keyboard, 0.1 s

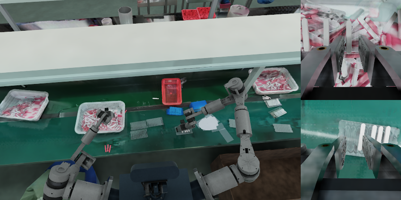R 209 1243 585, -5 94 33, 97 -3 25, 24. L -333 1255 704, -3 90 43, 100 -1 9, 21. Camera 1295, -1 83 56, 100 1 0

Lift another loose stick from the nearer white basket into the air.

R> a4 r4 q3 z2 L> f1
